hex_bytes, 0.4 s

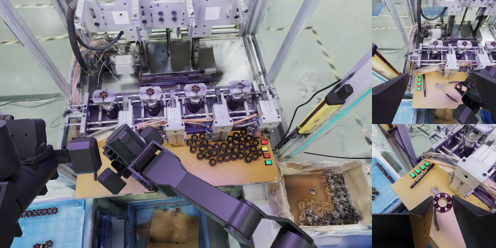R -167 639 226, -52 75 40, 62 0 79, 21. L -247 444 185, -7 66 75, 99 -1 10, 86. Camera 832, 1 89 45, 100 -1 0

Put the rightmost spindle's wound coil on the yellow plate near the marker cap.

7A77BF90080E8077F6D57800800800800800800002
